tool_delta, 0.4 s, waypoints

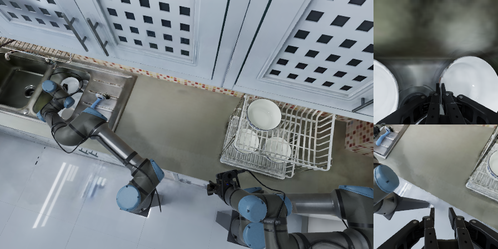R 127 976 77, -27 89 36, 95 19 25, 32. L -907 1382 755, -24 91 34, 29 -27 92, 5. Camera 1261, 0 94 34, 100 0 0

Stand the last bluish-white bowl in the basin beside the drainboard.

R500501499500500500499 L499499504500501501517
